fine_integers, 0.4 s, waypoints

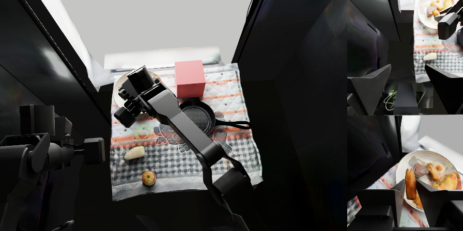R 526 113 72, 46 47 -75, 72 -70 0, 21. L 328 249 178, 34 0 -94, 1 -100 0, 75. Camera 150 -5 765, 41 -2 -91, -8 -100 -1
52551,11295,7211,-24936,-10564,-9336,2058,32817,24897,17804,30931,100,5370,7546

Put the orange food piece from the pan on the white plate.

53600,12862,3866,-24897,-10324,-9522,1538,32808,24897,17792,30933,87,5364,7606
